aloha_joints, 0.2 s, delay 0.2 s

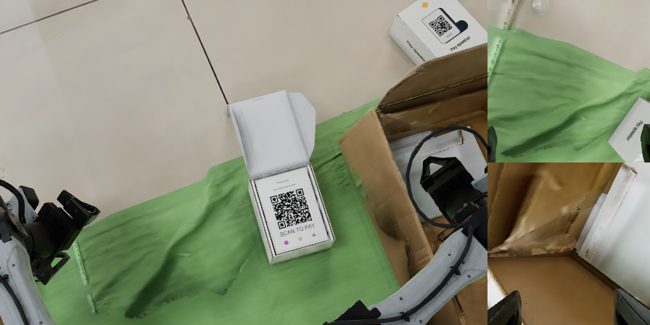R joints -79 82 68 -51 -39 7, 168 -454 188, 68 -20 -70, -73 -31 -61, 64. L joints 6 109 92 -72 28 -15, 371 118 128, 7 -47 -88, 34 -82 46, 98. Camera 37 -24 1262, 27 -14 -95, -46 -89 0
[0.107, 1.908, 1.614, -1.253, 0.494, -0.265, 1.00, -1.373, 1.427, 1.183, -0.882, -0.680, 0.115, 0.65]

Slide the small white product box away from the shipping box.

[0.107, 1.908, 1.614, -1.253, 0.494, -0.265, 1.00, -1.178, 1.328, 1.313, -1.057, -0.558, 0.044, 0.71]
